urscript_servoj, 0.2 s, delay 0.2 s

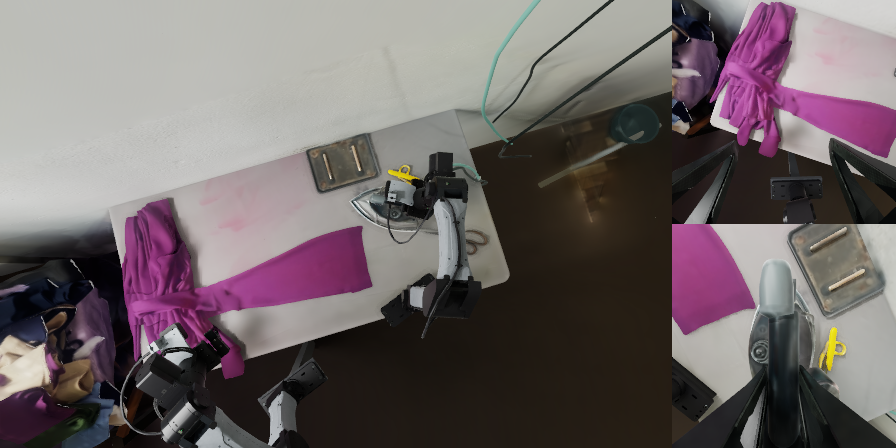R joints -39 91 77 -74 -20 -83, 255 -366 161, 24 25 -94, 69 -73 -2, 32. L joints 12 78 98 -85 5 11, 273 275 313, 43 0 -90, 0 -100 0, 98. Camera 228 -102 1236, 9 -7 -99, -59 -80 0
servoj([-0.6885, 1.5921, 1.3371, -1.2929, -0.3523, -1.4421]) # right
rq_move(173) # right
servoj([0.2115, 1.3581, 1.7099, -1.4838, 0.0865, 0.1924]) # left
rq_move(0) # left

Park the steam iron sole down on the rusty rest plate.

servoj([-0.6872, 1.5894, 1.3362, -1.2696, -0.4010, -1.4428]) # right
rq_move(255) # right
